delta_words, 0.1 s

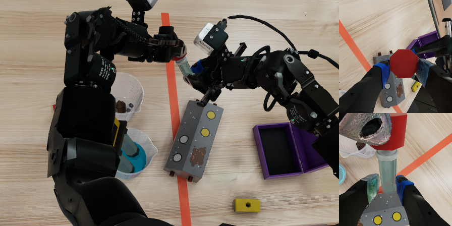R 173 715 393, -57 76 32, 55 6 83, 20. L 137 676 418, 79 57 24, 62 -70 -37, 32. Camera 865, 17 91 39, 98 -18 0

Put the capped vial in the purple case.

R tipaway 0 close 20 L right 5 down 7 near 4 tipaway 1 close 32
